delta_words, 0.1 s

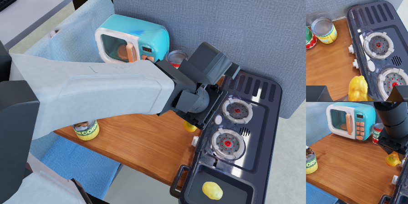R 106 484 322, 41 78 48, 76 0 -65, 34. Camera 577, 0 79 61, 100 0 0

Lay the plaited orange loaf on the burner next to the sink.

R right 61 up 8 near 31 tipaway 1 ccw 5 tipright 1 close 5
